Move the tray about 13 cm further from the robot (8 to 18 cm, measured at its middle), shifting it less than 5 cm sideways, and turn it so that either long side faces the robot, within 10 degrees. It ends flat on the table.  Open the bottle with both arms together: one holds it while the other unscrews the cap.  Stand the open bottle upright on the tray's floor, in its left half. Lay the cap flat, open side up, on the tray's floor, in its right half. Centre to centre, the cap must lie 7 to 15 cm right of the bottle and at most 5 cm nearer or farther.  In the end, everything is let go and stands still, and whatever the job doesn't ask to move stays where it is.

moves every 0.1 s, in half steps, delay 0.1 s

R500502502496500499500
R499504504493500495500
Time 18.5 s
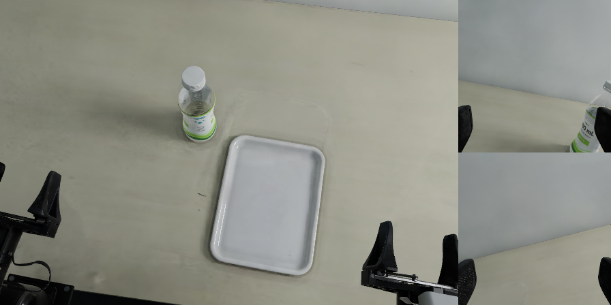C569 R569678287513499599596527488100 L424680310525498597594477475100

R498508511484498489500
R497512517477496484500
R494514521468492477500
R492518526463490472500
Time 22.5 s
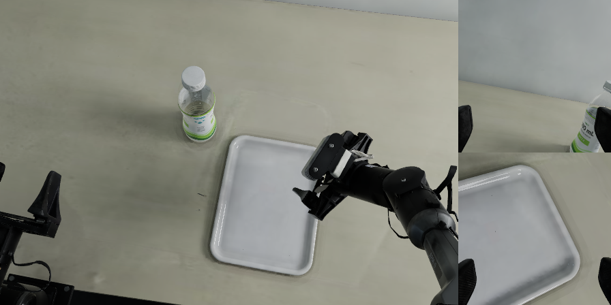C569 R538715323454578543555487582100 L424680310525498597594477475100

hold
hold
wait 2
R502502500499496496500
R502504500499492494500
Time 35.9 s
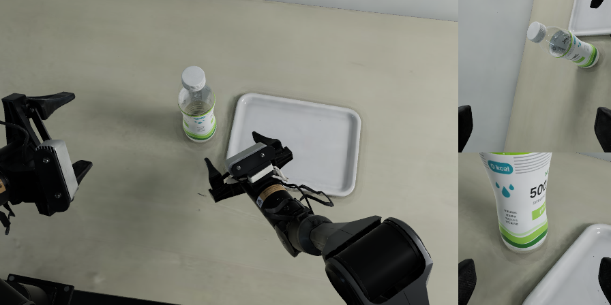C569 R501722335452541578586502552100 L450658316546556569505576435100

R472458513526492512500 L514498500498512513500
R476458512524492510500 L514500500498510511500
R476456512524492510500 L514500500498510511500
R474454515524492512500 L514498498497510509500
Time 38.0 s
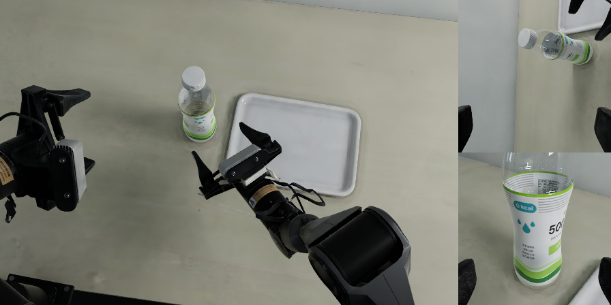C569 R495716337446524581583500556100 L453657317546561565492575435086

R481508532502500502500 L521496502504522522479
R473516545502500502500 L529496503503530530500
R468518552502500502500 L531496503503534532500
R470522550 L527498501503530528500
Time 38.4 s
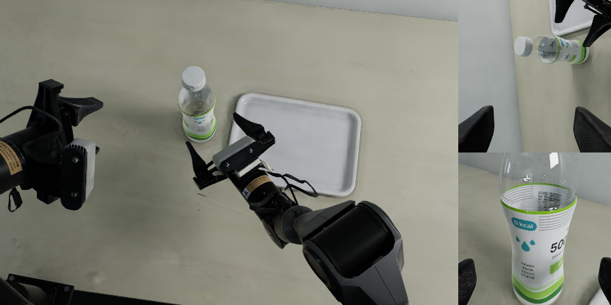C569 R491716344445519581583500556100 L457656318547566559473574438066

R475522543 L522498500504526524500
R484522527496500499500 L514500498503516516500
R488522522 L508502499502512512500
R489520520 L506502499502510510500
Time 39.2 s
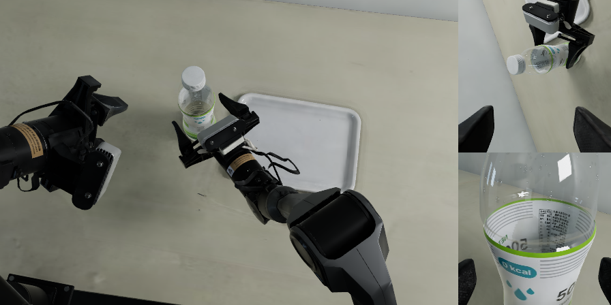C569 R485717353445518582583500556100 L462656318546572552454569444066

R494518511 L498502500
R492518512
R493518509
R497518507
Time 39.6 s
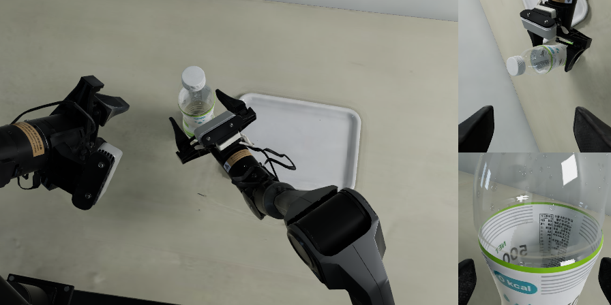C569 R484717355445517582583500556100 L462656318546572552453569445066

R498518502
R500518500
R500518500
R500518500
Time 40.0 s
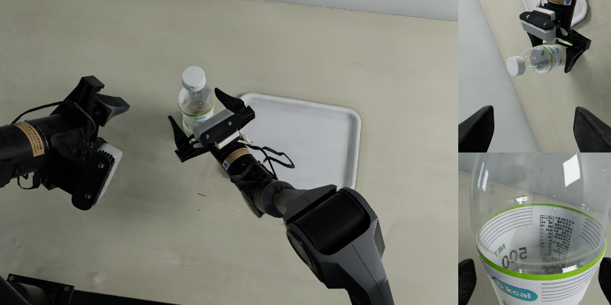C569 R484717355445518581583500556100 L462656318546572552452569446066

R500514500
R500508500
hold
hold
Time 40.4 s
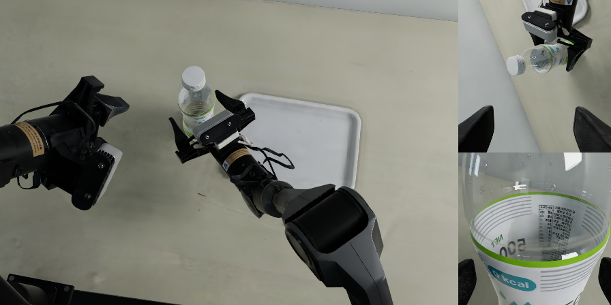C569 R484719356445520581583500556100 L462656318546572552452569446066

hold
hold
hold
R500500500500500500460
R500500500500500500460
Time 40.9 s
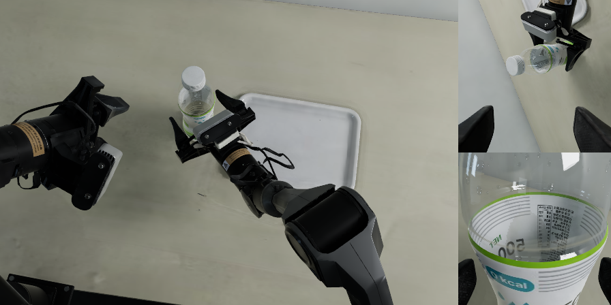C569 R484719356446520582583500555086 L462656318546572552452569446066

R500500500500500500460
R500500500500500500460
R500500500500500500460
R500500500500500500460
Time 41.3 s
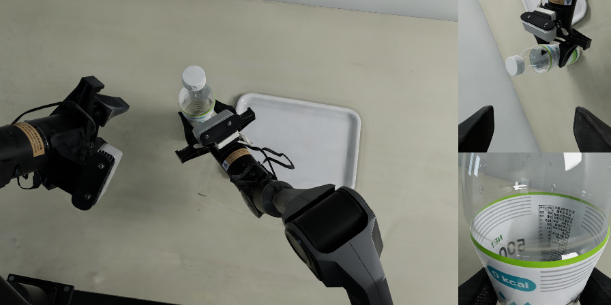C569 R484719356446520582583500555059 L462656318546572552452569446066

R500500500500500500460
R500490498
R500480498
R501466496505498495490
R501452494510496490490
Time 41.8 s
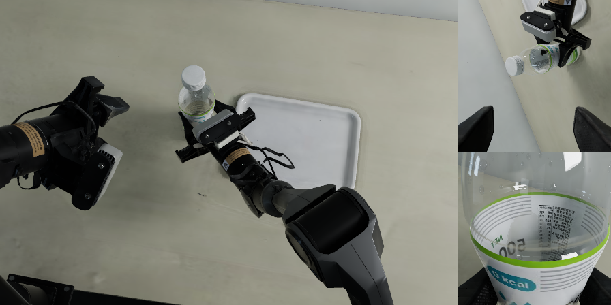C569 R484719355446522581583500555059 L462656318546572552452569446066

R500444488519492482490
R498436486528488477490
R495438485536484473490 L503506504
R493442481540482471490 L505512505498500500500
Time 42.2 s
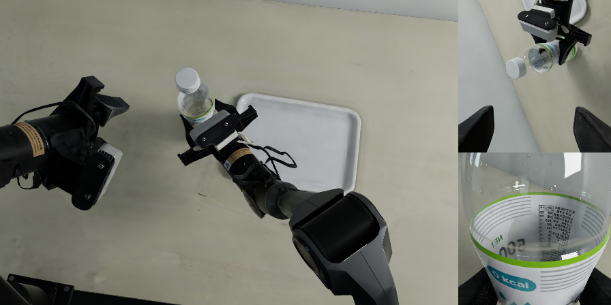C569 R485716353445524580580485559059 L462657318546573552452569446066

R492446479540482471490 L513526514496500503500
R493444481542482470490 L518538521496500503500
R493442483542484472490 L523548528496500503500
R493444485539484477490 L526548530496500503500
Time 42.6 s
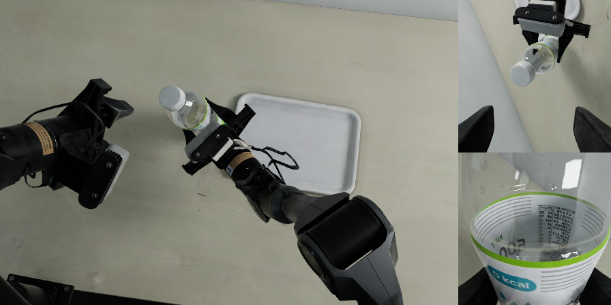C569 R484715350442524578568461562059 L463663319543576549450565443066

R494446487533486482490 L525540528
R492450491527490491490 L518524519
R495450495523492494490 L515518518500500500500
R497450494524492496490 L515516516
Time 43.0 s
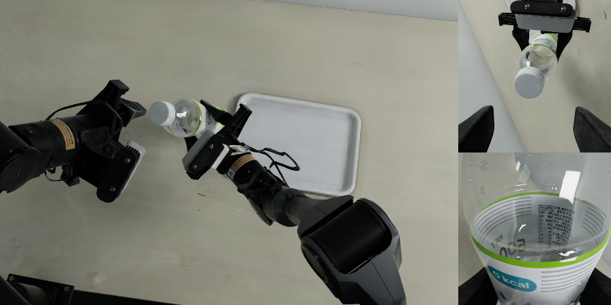C569 R484713348440523577560449562059 L465669322542577548449563442066

R497450494524492496490 L515518516
R497452494522494496490 L515516516500498498500
R497452496520494499490 L513514516
R498454498518494501490 L510510512
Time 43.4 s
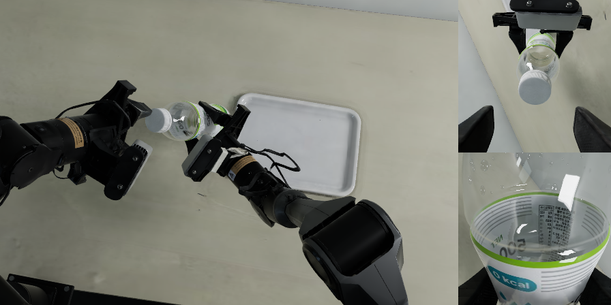C569 R484713347439523576555443561059 L467672324541578547448562442066

R496454499518494501490 L510510512500498498500
R498454498518494501490 L510510512
R500454500518496501490 L510510512
R500454500517496503490 L510506510
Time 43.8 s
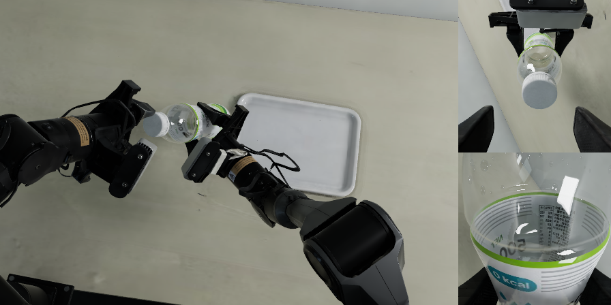C569 R483712346438523575552440561059 L467674324541579546448561441066

R500454502515498505490 L508502509
R498454502515498505490 L507500507
R498454502515498505490 L505498507
R498462502513498506490 L505498507
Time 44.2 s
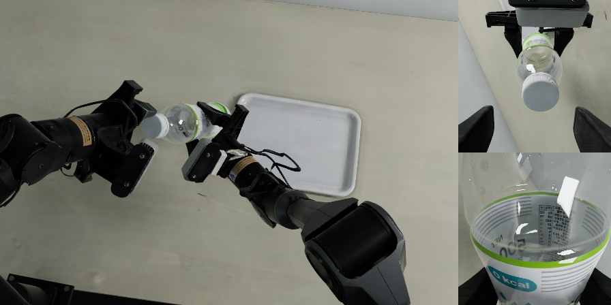C569 R483711346438521575551438559059 L468674325541579546447561441066

R500476502507498503490 L505498507
R500492500 L505498505
L503498504
hold
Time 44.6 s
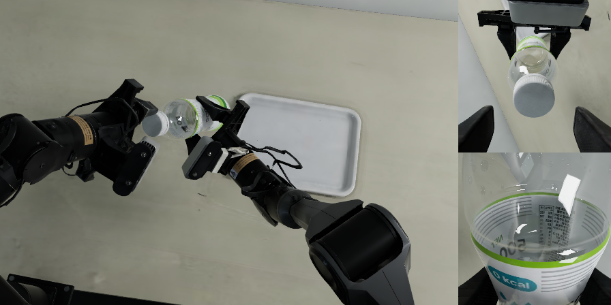C569 R483706347437516576552436557059 L468674325541578547449562441066

R500504500
R500504500
hold
hold
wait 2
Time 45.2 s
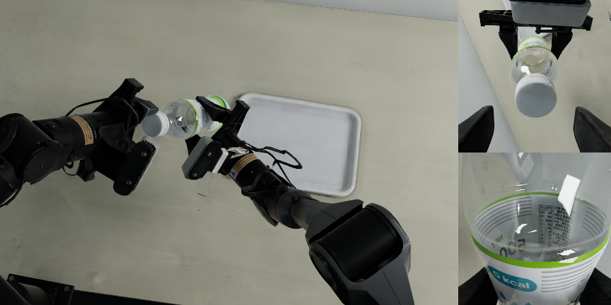C569 R483707346437517576552436557059 L468674325541578547449562441066

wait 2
L502504502
L505508503
L507516507
L510522508
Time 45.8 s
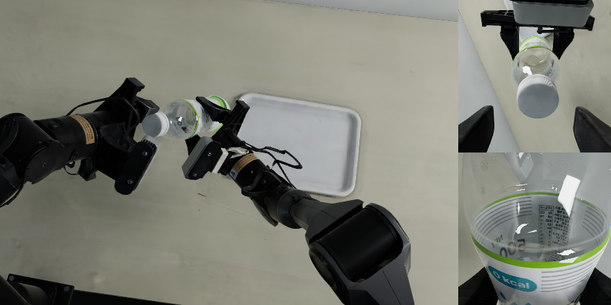C569 R483707346437517576552436557059 L469675326542578547449563441066

L507520507
L507518507
L507516507
L507516507
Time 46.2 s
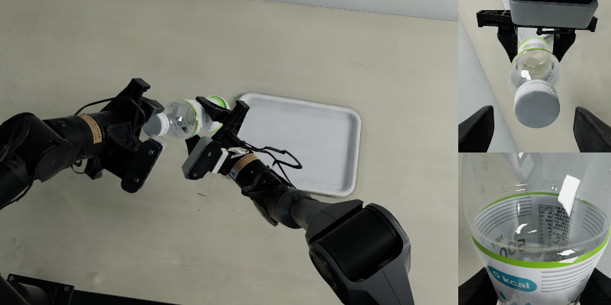C569 R483707346437517576552436557059 L470677327542578547449563441066

L507516507
L505516505
L505514505
L502510502
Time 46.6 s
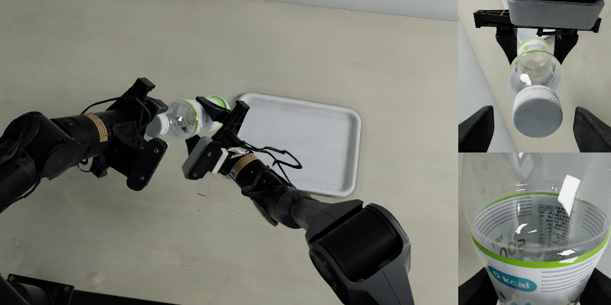C569 R483707346437517576552436557059 L471679329542578547449563441066

L500506500
L500504500
L500504498
L500504498
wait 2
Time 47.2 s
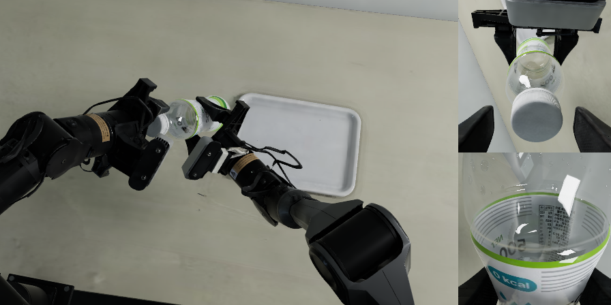C569 R483707346437517576552436557059 L472680329541578547449562441066

hold
hold
hold
L500500500500500502460
L500500500500500500460
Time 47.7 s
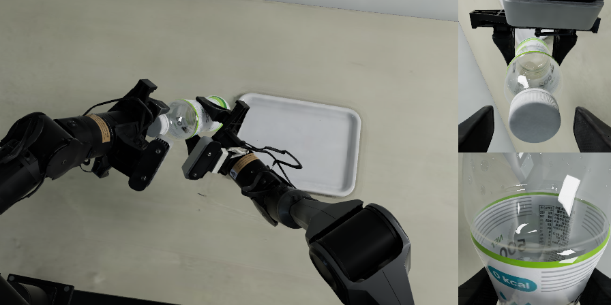C569 R483707346437517576552436557059 L472681329541578547449562441051

L500500500500500500460
L500498500500500500462
L500498502500500500462
L500500500500500500462
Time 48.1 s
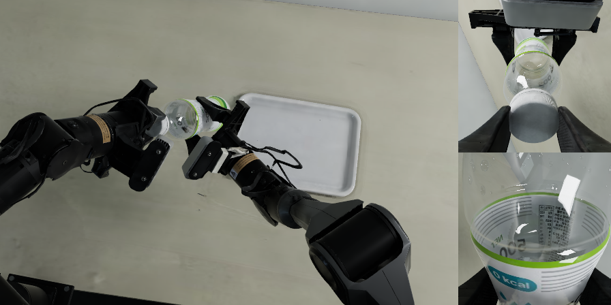C569 R483707346437517576552437557059 L472681329541578547449562441039

L500500500480466479490
L500500500462432456490
L500498500447404440490
L500498500440394433490
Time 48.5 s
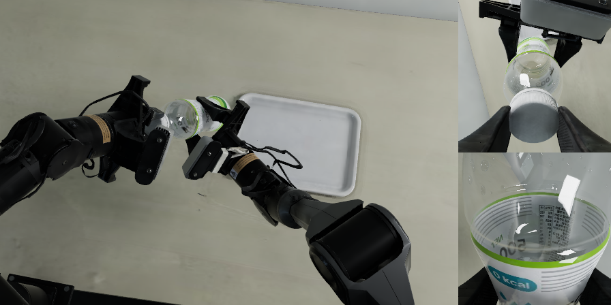C569 R484707347437517576552436557059 L472681329541578547478558422039

L500498500439392431490
L498498500439392431490
L500498500439392431490
L500498500439392431490
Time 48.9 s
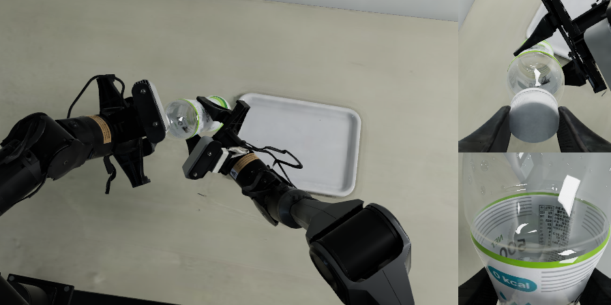C569 R484707347437517576552436557059 L472681329541578547540531414039

L500498500439392431490
L498498500439392431490
L500498500440394433490
R500496500 L500498500439394431490
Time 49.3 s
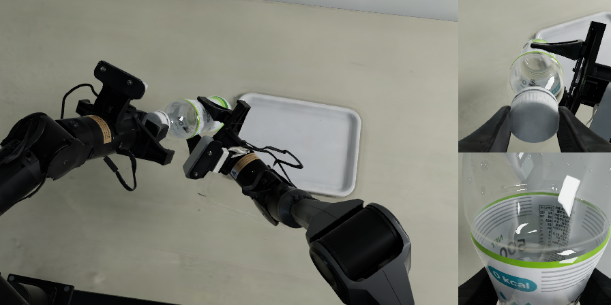C569 R484708347437518576552437558059 L471681329541578547589478459039

R498492498 L500500500439392431490
R498494498 L500500498439392431490
R498494498 L500500500439392431490
R498494498 L500500500442394433490
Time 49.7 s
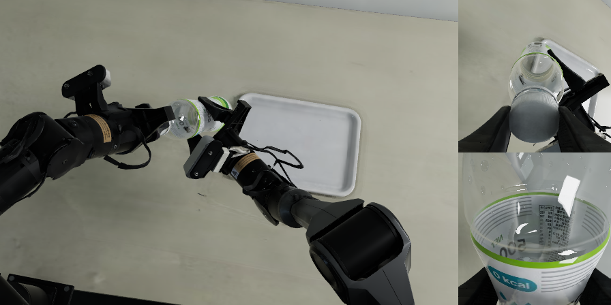C569 R484708347437518576551436558059 L471681329541578547577443528039

R498494498 L498496498460428454490
R498494500 L497492496479462475490
R498494500 L493486493495488493490
R498494500 L490480488
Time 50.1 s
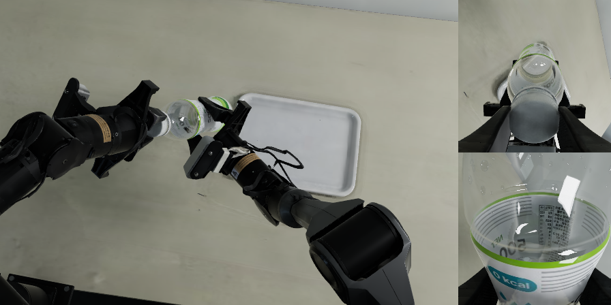C569 R484707347437517576552436557059 L471680328541578547551437559039

R498496500 L488480488
L488480488
R505506503 L490484492
R505508503 L493488495
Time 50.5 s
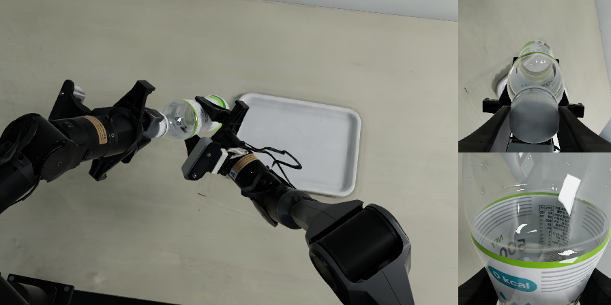C569 R483706346436515575552436557059 L470679327541578547551438560039

R505508503 L493490497
R505508503 L493490497
R505508503 L493490497
R504506501 L493490497
R502506502 L495492497
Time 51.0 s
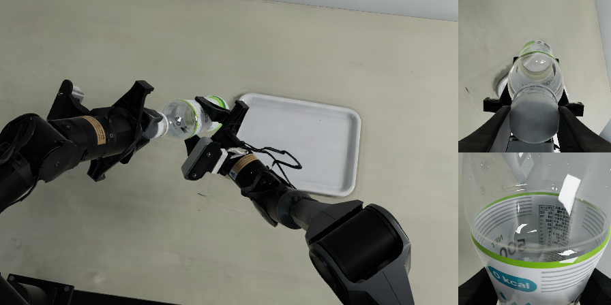C569 R483706346436516575552436557059 L470678327541578547551438559039

R502504502 L498494498
hold
hold
hold
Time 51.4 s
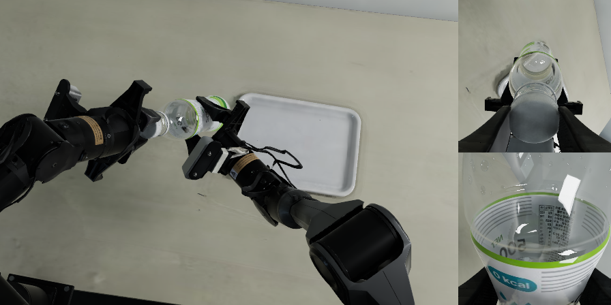C569 R483706346437517576552436557059 L469677327540578548551438559039

hold
R506502499498502502490 L497496496500504502490
R512504500497504507490 L495492495503508504490
R527506501492510514490 L490484490508516509490
R541508501487514520490 L489480486512522512490
R559514502482520525490 L487476484515530518490
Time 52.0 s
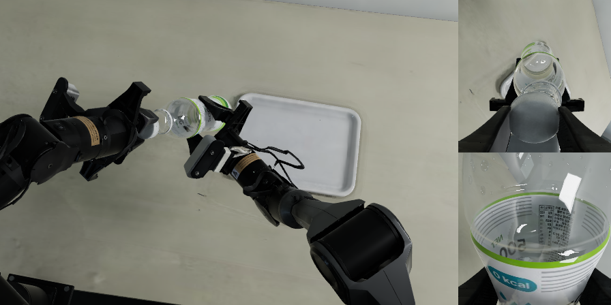C569 R486707347438516577556441558059 L468675325541578548557438553039

R569514502479524530490 L487476484518534521490
R574510503478526534490 L489478484518538523490
R576506503478526536490 L489480486520538523490
R574504503480526536490 L492484487518536521490
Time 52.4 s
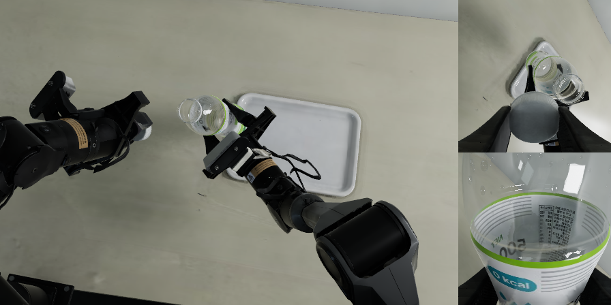C569 R497710348446517583572459556059 L466671323541578548573441534039

R573504501480526536490 L492486489516532520490
R573506501480526536490 L495490493513524514490
R575506501480526536490 L497492494508518511490
R571508500481524534490 L499496496505510505490
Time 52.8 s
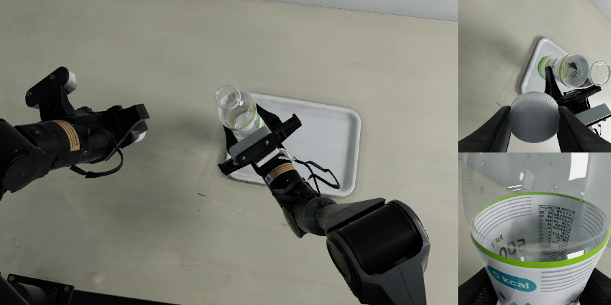C569 R508711349455518588585480548059 L465669322541578548582446518039

R563508499483522529490 L500500498503506504490
R544506498487516520490
R532512497491512516490
R526516496494510511490
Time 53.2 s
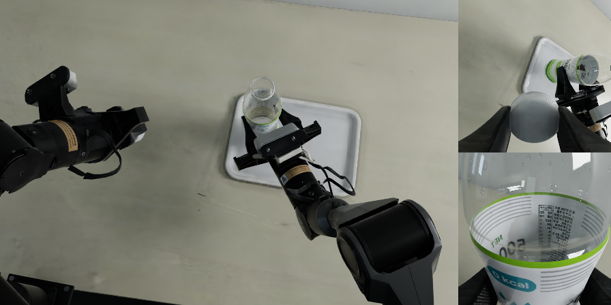C569 R515712349461519590591495540059 L465668321541578548583447516039

R524520496493508509490
R519520495495506507490
R513522494497506505490
R509524492
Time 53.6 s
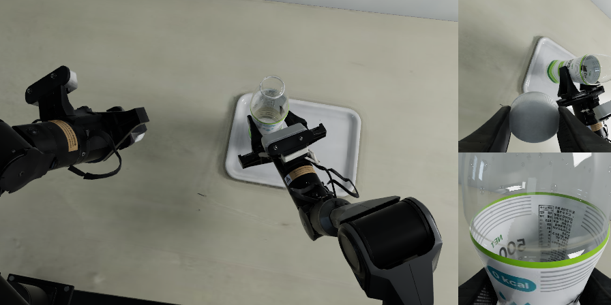C569 R518713350463519591593499538059 L465668321541578548583447515039

R507526493
R505522493
R505520493
R505516493
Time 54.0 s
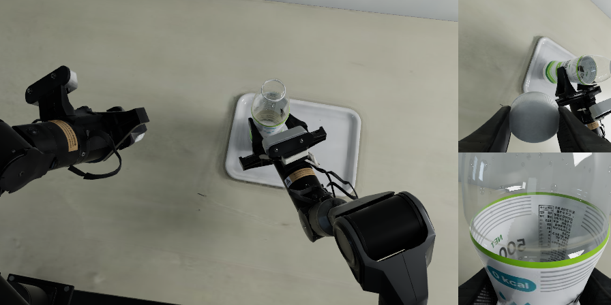C569 R518716349464520591593499537059 L465668321541578548584447515039

R505510493
R503504493
R503502495
R503500495
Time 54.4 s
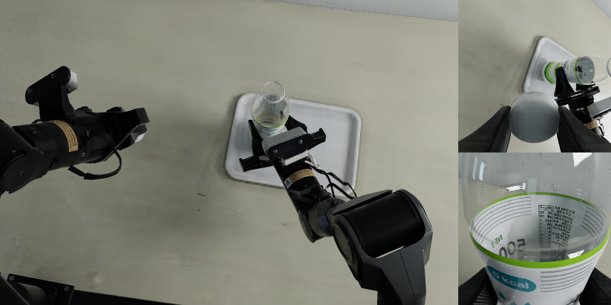C569 R518718349464522591593499537059 L465669321541578547584447515039

R503500493
R503500495
R503498495
R501496496
R499496496
R500496498
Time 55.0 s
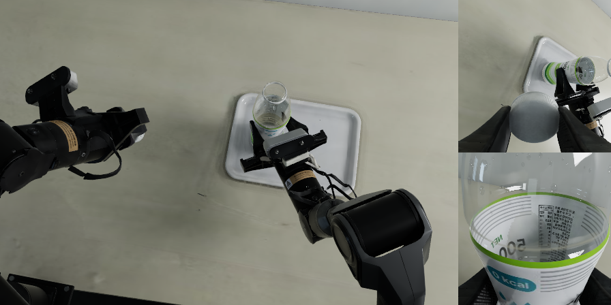C569 R519718349465521591593500536059 L465669321541578547584447515039

R500494500
R500494500
R500494500
R500494500502500502540
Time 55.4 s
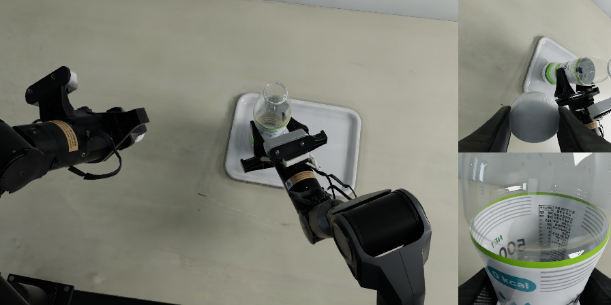C569 R519718349465521591593500536059 L465669321541578547584447515039

R500494500502500502540
R500496500502500502535
R500498500502500500515
hold
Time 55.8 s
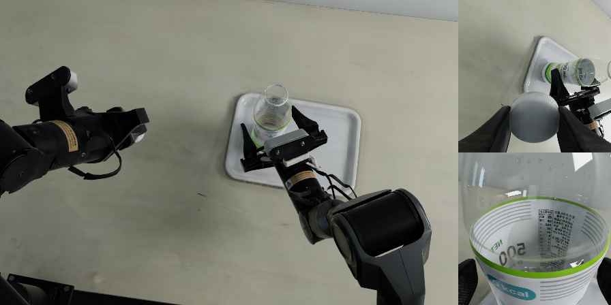C569 R519717349465520591593500536099 L465669321541578547584447515039

hold
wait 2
R504498487498500500500 L502498500502502500490
R508494476496500499500 L504498499506504499490
R516488453490498500500 L510498496516510499490
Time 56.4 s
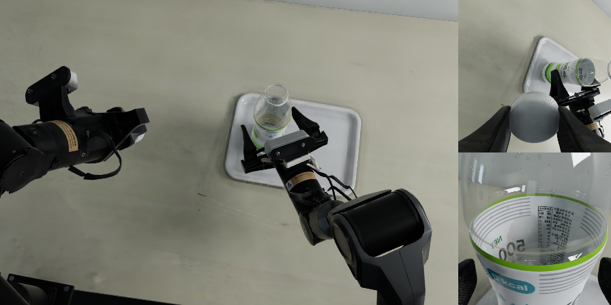C569 R520718347465522591593500536099 L465669321541578548584447514039

R519480436486498500500 L513496494524516498490
R516478426481496507500 L519494493532522498490
R509482423476494514500 L521492492538526499490
R497486434474492523500 L525492492541528501490
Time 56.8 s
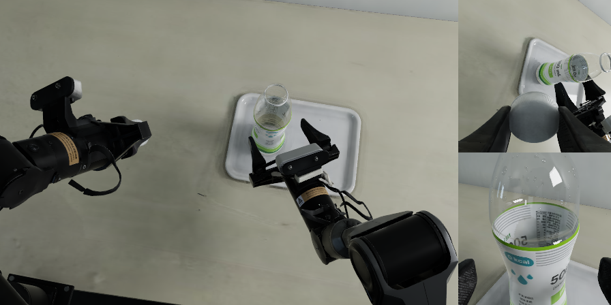C569 R523709337463520591593506536099 L467670320547570553584445498039

R490492443471492529500 L525490492543528501490
R486498452467490534500 L525490492542528499490
R484500456466490536500 L527488491544528498490
R484502456465488534500 L527488491544528498490
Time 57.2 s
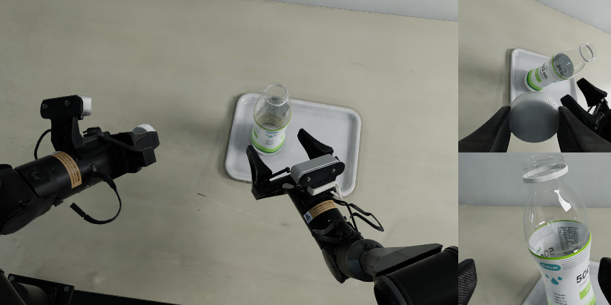C569 R520701330455515588587527540099 L470670318555560559582448477039

R484502456465488532500 L529486489545528500490
R484500456465488532500 L528486487545528500490
R485498458465488530500 L528486487544528498490
R485498458465486530500 L530486485544528498490
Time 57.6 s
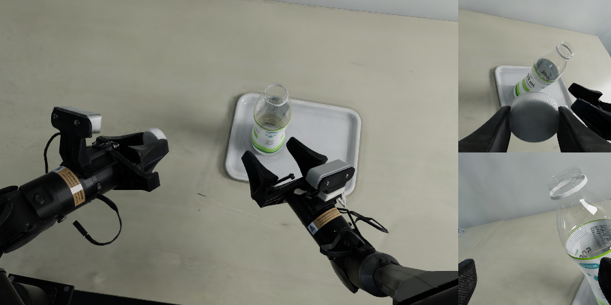C569 R516691323444507583571556543099 L475669317565544562576457451039

R485500460464486529500 L532486484544528498490
R483500460462484527500 L531486482544528498490
R483496460464484527500 L533486480544528498490
R485496462464484525500 L533488480544528498490
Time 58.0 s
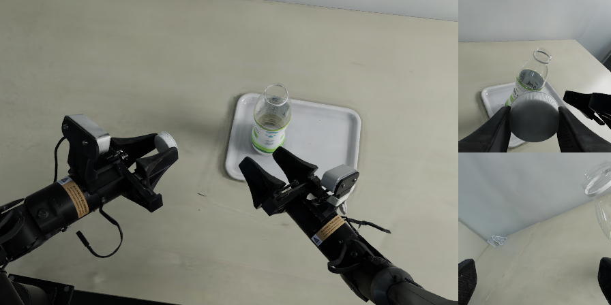C569 R512682316434499575548576543099 L479669314575530559566470431039

R485498462463484521500 L533490482544526498490
R483496462463482521500 L534494484540526497490
R484496464463480519500 L534496484540526497490
R484496468462482515500 L533496482538526495490
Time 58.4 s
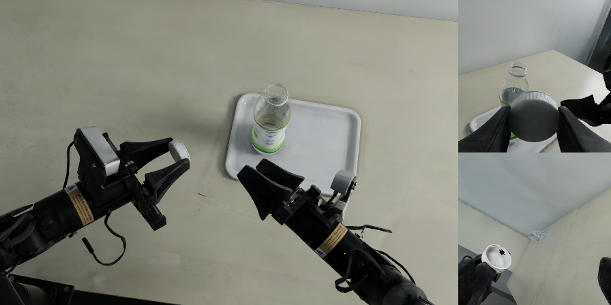C569 R509674308425491566523589538099 L484667312583516553555488417039

R487496474466484512500 L533498480536524498490
R491502485472490503500 L526498483528520497490
R495508495475494498500 L524498486524518496490
R496510501479496496500 L522500488522518496490
